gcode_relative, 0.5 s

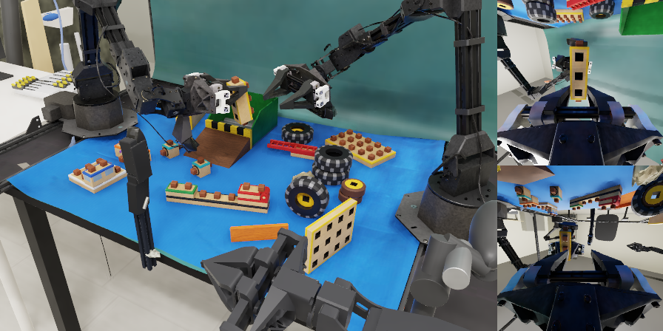R 38 -63 182, -87 40 -29, -40 -92 -7, 48. L -9 6 215, 86 -51 -6, 50 86 -3, 31. Camera -777 -448 546, 75 42 -51, 49 -87 0

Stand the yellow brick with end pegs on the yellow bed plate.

T1 G91 G1 X4.2 Y21.8 Z-4.0 A-3.0 B2.9 C-3.4 S47.9
T2 G91 G1 X0.0 Y0.0 Z0.0 A0.0 B0.0 C0.0 S0.0
